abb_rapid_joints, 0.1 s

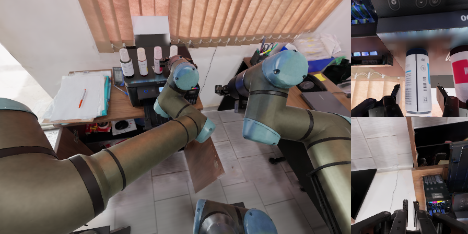R joints 71 -116 120 -129 -84 -9, 467 -291 565, 57 -6 -82, 11 99 0, 10. L joints 35 -66 89 -165 -43 -30, 693 -109 570, 90 -1 -43, 1 100 0, 58. Camera 89 -4 988, 54 -14 -83, -14 -99 7
T_ROB_R: MoveAbsJ [71.2,-115.9,120.3,-129.0,-83.5,-9.3], vmax, fine, tool0;
T_ROB_R: g_MoveTo 10.0;
T_ROB_L: MoveAbsJ [35.0,-65.8,89.5,-165.5,-43.1,-29.8], vmax, fine, tool0;
T_ROB_L: g_MoveTo 57.9;

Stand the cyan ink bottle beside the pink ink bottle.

T_ROB_R: g_MoveTo 9.7;
T_ROB_L: MoveAbsJ [33.6,-67.7,91.8,-165.0,-42.1,-31.0], vmax, fine, tool0;
T_ROB_L: g_MoveTo 58.4;
